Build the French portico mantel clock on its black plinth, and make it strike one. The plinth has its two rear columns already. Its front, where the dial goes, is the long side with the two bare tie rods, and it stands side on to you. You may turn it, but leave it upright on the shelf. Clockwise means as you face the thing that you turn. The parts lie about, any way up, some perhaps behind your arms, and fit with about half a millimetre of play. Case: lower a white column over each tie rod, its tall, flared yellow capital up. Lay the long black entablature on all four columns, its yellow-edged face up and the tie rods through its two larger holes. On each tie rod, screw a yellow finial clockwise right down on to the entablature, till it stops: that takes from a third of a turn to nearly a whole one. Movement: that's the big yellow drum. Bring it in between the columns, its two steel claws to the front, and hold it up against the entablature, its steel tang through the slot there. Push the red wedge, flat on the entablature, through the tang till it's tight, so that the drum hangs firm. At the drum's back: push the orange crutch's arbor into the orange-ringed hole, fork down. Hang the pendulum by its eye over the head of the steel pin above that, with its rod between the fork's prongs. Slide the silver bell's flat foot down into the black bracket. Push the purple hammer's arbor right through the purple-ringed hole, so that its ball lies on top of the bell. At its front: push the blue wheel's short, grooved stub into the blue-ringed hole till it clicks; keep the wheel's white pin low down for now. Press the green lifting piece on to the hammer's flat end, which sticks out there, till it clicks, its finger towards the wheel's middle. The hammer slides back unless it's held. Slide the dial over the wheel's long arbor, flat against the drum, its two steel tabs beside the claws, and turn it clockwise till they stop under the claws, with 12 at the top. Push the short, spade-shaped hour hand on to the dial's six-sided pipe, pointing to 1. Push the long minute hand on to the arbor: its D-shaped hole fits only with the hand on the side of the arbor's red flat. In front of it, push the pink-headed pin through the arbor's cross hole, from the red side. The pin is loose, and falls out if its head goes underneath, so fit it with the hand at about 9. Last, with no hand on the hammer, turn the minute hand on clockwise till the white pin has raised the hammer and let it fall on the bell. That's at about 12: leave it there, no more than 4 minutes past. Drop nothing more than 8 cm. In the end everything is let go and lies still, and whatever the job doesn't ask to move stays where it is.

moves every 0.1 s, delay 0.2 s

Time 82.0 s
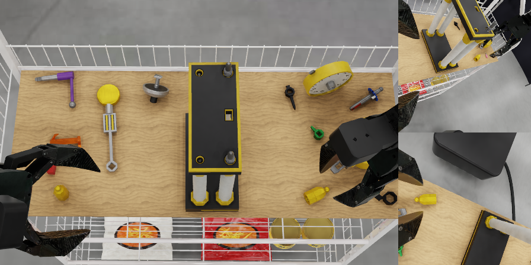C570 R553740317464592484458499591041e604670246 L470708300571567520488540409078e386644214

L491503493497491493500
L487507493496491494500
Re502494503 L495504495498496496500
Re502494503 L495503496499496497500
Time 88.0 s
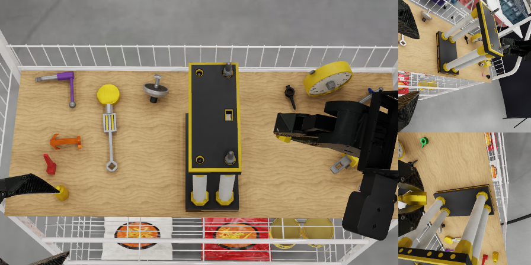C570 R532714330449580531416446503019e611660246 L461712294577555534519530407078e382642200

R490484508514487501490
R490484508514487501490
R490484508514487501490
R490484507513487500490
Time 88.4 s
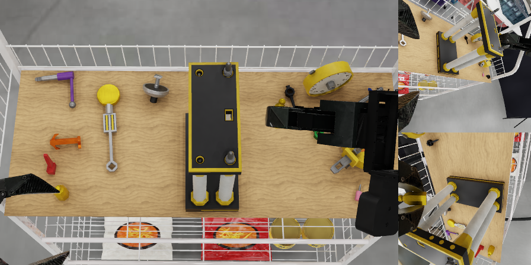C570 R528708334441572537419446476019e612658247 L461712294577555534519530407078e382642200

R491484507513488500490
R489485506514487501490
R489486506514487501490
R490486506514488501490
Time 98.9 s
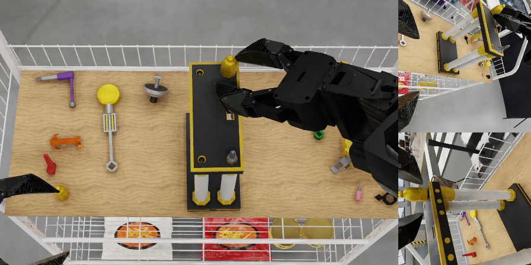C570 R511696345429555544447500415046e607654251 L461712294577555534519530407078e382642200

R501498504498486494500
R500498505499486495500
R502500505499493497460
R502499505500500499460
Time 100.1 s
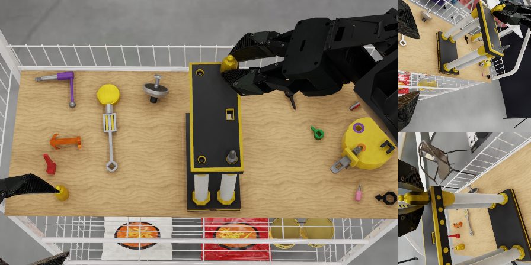C570 R511696346427564523471500404020e598646257 L461712294577555534519530407078e382642200

R501501499500508500490
R502503499500516500490
R502502498500518500490
R502502497499518500490
R502502498499518500490
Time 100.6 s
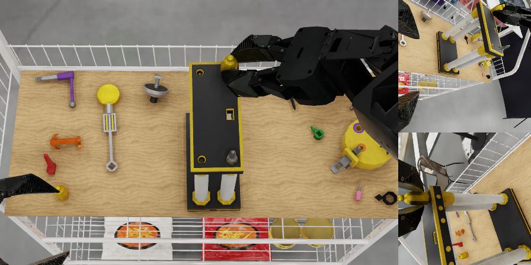C570 R511696346431564534456501410020e601648256 L461712294577555534519530407078e382642200

R502502498499518500490
R501502498500518500490
R501502498500519501490
R501503498499518501490
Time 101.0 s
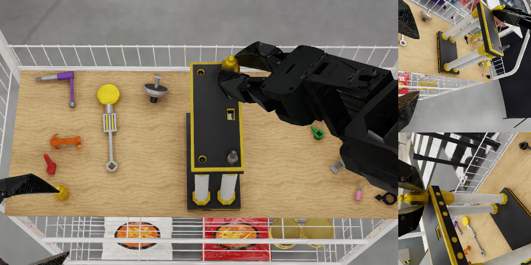C570 R512696346443564552433501426020e602653254 L461712294577555534519530407078e382642200

R501503498499518500490
R500503498499518500490
R500503498499518501490
R499503497499518501490
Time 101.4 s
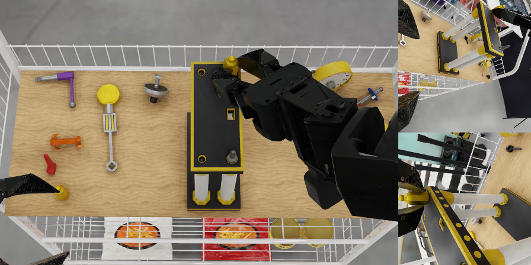C570 R512696347460564566415501448020e597661253 L461712294577555534519530407078e382642200

R499503497499518501490
R499503498499518501490
R498503498499518500490
R497503498499515500490
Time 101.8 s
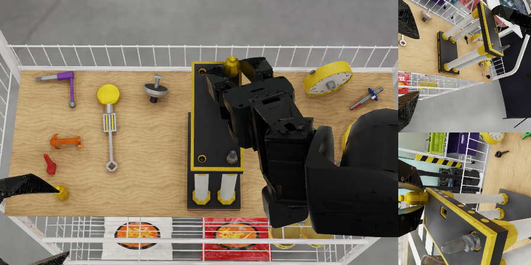C570 R513696347480563575403500474020e590668253 L461712294577555534519530407078e382642200

R497502498499511501490
R497502498499510501490
R497502498499511501490
R497502498499511501490e488498503
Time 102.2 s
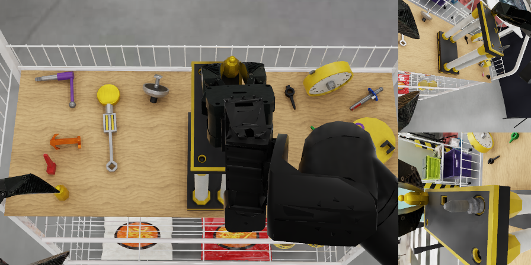C570 R513696347497564577400500496020e581672253 L461712294577555534519530407078e382642200

R497502498499511501490e490495504
R497502498500511500490
R497502498500511500490
R497502498499510500490
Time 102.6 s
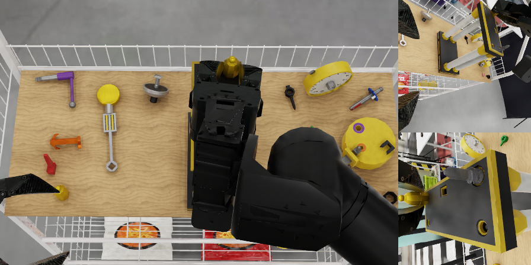C570 R513697347510564576401499514020e576671253 L461712294577555534519530407078e382642200

R497502498499510500490e487492505
R497502498499511501490e488489506
R497502498499511500490
R497502498499511500490
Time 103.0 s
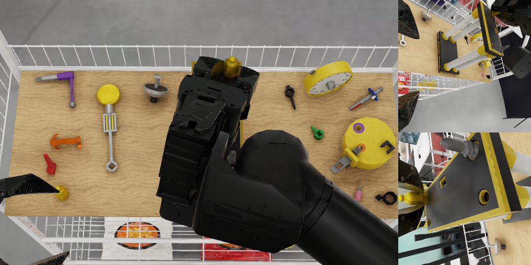C570 R514697347523564573405499530020e569670254 L461712294577555534519530407078e382642200

R497502499500511500490
R497502499500510500490e488483507
R497502499499509500490e494471513
R498502499499504499490
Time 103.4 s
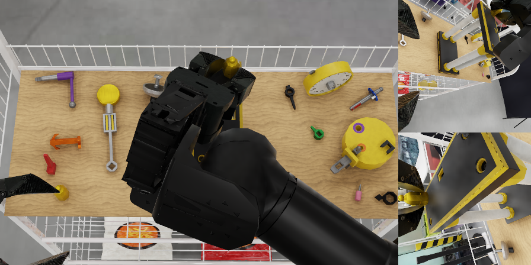C570 R514697347535564568412499547020e562667256 L461712294577555534519530407078e382642200

R498501499
R497502499
R497502499
R497502499
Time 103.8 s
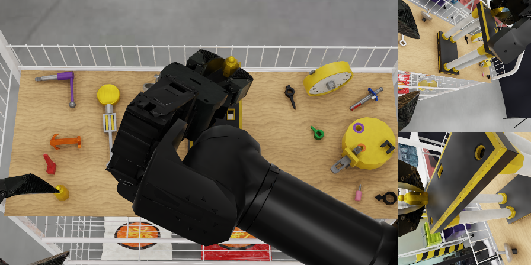C570 R514697347540564566415500552020e561660258 L461712294577555534519530407078e382642200

R497501499
R497501499
R497502499
R497502499500498501527
R497501499500497501527
R497500498499491500523
R500500499499486500509
R502499499500484500500e537492503
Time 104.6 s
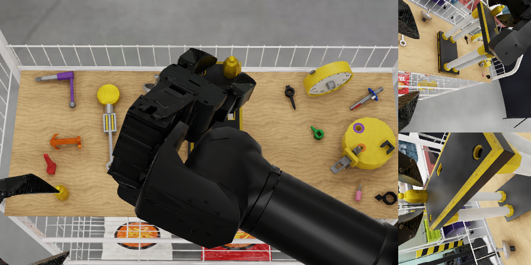C570 R513697347536564568412499548041e563660259 L461712294577555534519530407078e382642200

R501499498500483500500e538489502
R502495500502482499500
R501497499501482499500
R502498499500482499500
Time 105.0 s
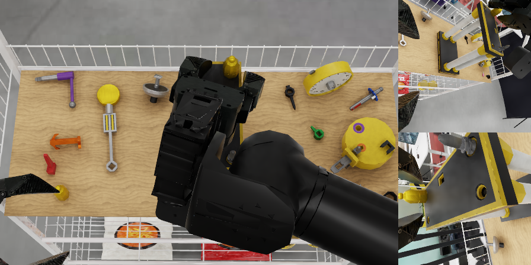C570 R512697346518565574403499525046e576658259 L461712294577555534519530407078e382642200

R502498500500482500500
R503498501500483500500
R502499501500483499500
R502499501500483499500
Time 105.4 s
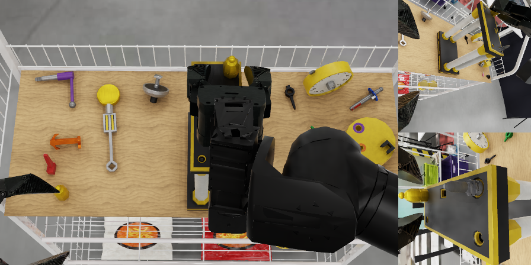C570 R512697346497564577400499497046e589655258 L461712294577555534519530407078e382642200

R503498502501483500500
R504498502501491500460
R505499501500499499460
R500500500500500499464
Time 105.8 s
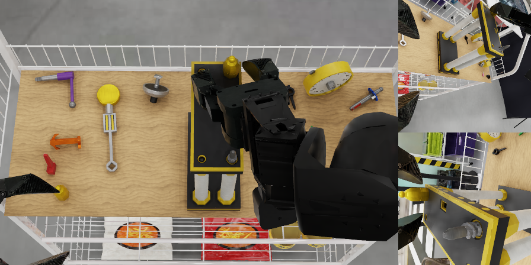C570 R512697347479564574404499473041e597651257 L461712294577555534519530407078e382642200

R499500500500499500481
R499499500500499500481
R499500500500500500481
hold
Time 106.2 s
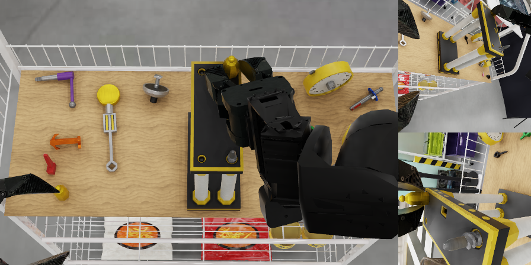C570 R513696347479564574404500472020e598651257 L461712294577555534519530407078e382642200

hold
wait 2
R500501499500505501490
R500502499500510500490
R500502499500512500490
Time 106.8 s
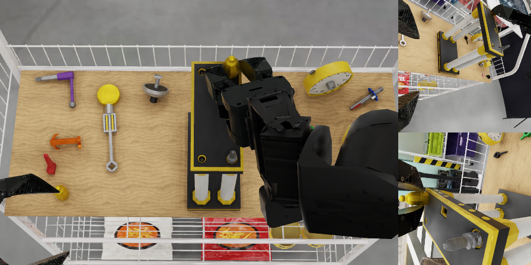C570 R513697347480564574403500474020e597651257 L461712294577555534519530407078e382642200

R500502499499512501490
R500502499499511501490
R500502499500511500490
R500502499500512500490
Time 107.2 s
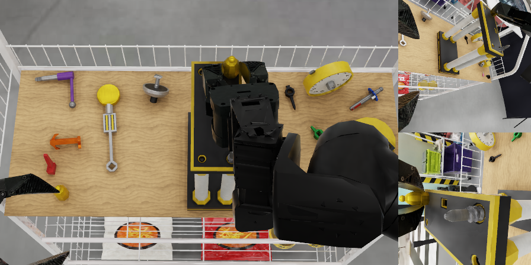C570 R513697347493564577400500490020e592654258 L461712294577555534519530407078e382642200

R500502499499512500490
R500502499499511500490
R500502499499511500490
R500500500500500500490
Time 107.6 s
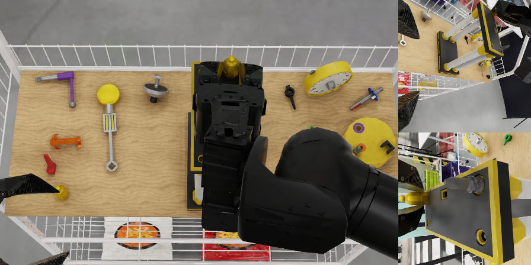C570 R513697347506564577400500508020e586656259 L461712294577555534519530407078e382642200

R500500500500500500490
R501499499
hold
hold
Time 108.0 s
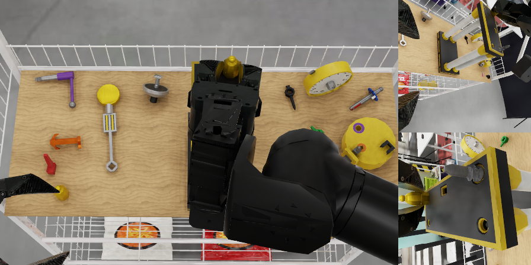C570 R513697347510564576401500513020e583657259 L461712294577555534519530407078e382642200

hold
R500500499500500500514
R500499499500500500509
R500497497500500500507
R500496495
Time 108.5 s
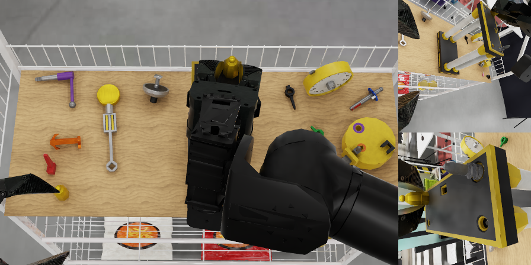C570 R513696347511564576401500514024e583657259 L461712294577555534519530407078e382642200

R499490488
R498485482
R497485484
R498488488
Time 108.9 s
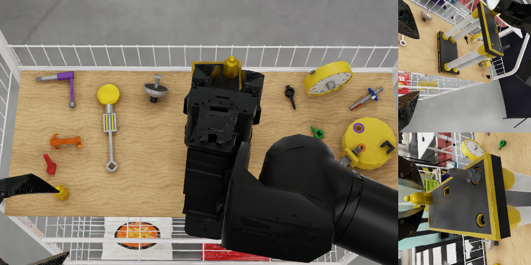C570 R513694343511564576401501514028e583657259 L461712294577555534519530407078e382642200

R500493494e504492502
R501497499e503493502
R502499501
hold
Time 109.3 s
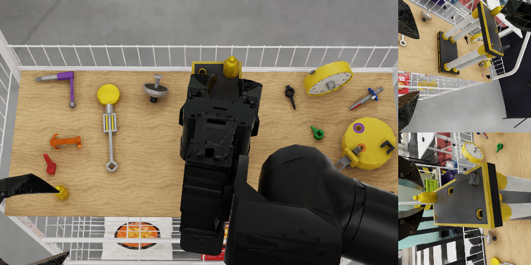C570 R512690339510564576401500514028e585655259 L461712294577555534519530407078e382642200

hold
R511503491502494501500 L498505504500504507463
R522505481504487502500 L496511508500507513463
R518505483503490501500 L499503509501505508469
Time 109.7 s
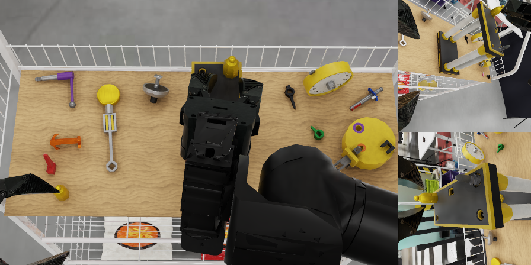C570 R513690338509563577401499512028e587655259 L461713294576557532517530406075e382642201

R514504482504489501500 L497505508500505509486
R519504478505486502500 L495511509500507514500
R519506483502491500500 L499504509501505509500
R515505482503490501500 L497504508501505509500
